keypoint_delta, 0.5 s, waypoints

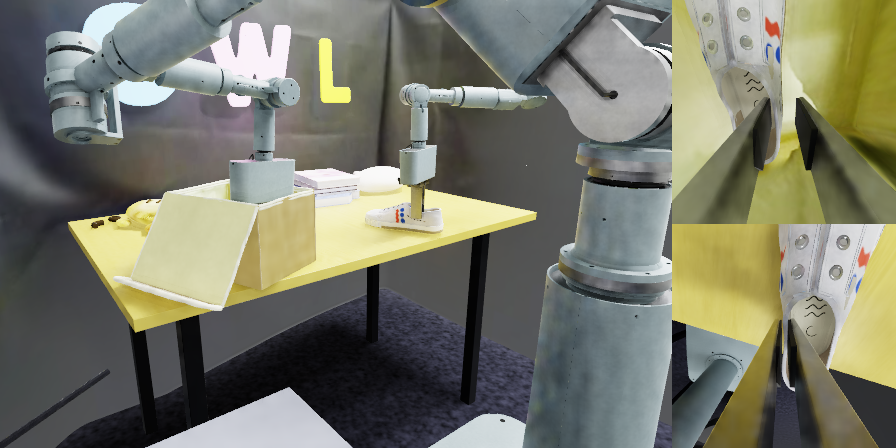R 217 303 1193, 2 100 0, 54 -1 84, 4. L -157 298 927, -5 100 -6, 61 8 79, 23. Camera 364, 0 27 96, 100 1 0

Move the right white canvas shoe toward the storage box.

R431461458499500505494500497 L501416502499500498504501505
